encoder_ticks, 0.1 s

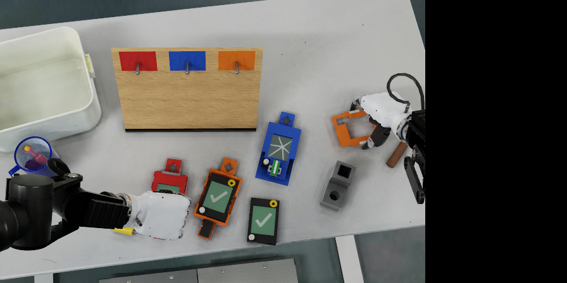R joints 59 -34 -6 35 -71 6 18, 511 -342 12, -9 58 -81, 99 15 0, 75, tips -69 103 178, -72 194 188, -67 123 143, -86 121 132, -107 126 124. L joints -98 21 40 -90 126 21 -15, 325 86 60, 4 18 -98, -23 -96 -18, 23, tips 30 115 191, 33 175 200, 40 128 150, 61 130 141, 81 136 135. Camera 92 -1 1117, 35 -3 -94, -8 -100 0
2714,1666,1980,2443,1241,2116,2251,75,-69,103,178,-72,194,188,-67,123,143,-86,121,132,-107,126,124,933,2291,2501,1029,3478,2289,1880,23,30,115,191,33,175,200,40,128,150,61,130,141,81,136,135

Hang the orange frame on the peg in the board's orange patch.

2716,1664,1979,2445,1239,2118,2252,59,-69,103,178,-72,194,188,-67,123,143,-86,121,132,-107,126,124,933,2289,2500,1022,3481,2285,1889,28,30,116,191,33,174,200,40,128,150,61,130,141,81,136,135
